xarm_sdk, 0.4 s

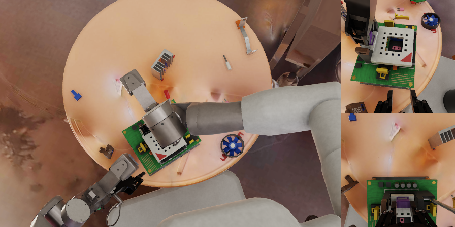R 367 0 132, 25 7 -97, 26 -96 0, 25. L 261 83 105, 28 -64 -71, -92 -40 0, 32. Camera 113 32 1304, 22 -7 -97, -30 -95 0
right.set_servo_cartesian([367.3, -0.5, 132.4, -179.9, -15.1, 15.3])
right.set_gripper_position(304)
left.set_servo_cartesian([260.6, 82.9, 104.6, -179.9, -44.7, -66.5])
left.set_gripper_position(389)

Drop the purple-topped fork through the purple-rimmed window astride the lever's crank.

right.set_servo_cartesian([367.4, -0.4, 128.6, -179.9, -15.0, 15.4])
right.set_gripper_position(142)
left.set_servo_cartesian([260.3, 82.7, 104.6, -179.9, -44.7, -66.5])
left.set_gripper_position(383)
